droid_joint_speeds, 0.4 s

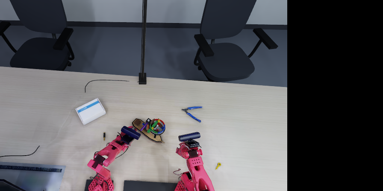R joints -15 -54 50 66 138, 154 -149 90, 45 10 -89, 78 -52 34, 15. L joints 26 -3 50 -15 86, 252 72 59, 76 -35 -55, -48 -87 -11, 15. Camera -105 24 878, 57 0 -82, 4 -100 3

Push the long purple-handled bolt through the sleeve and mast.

[0.00, 0.00, 0.00, 0.00, 0.00, 0.87, -0.08, 0.66, -0.11, -0.56, 0.02, 0.88]
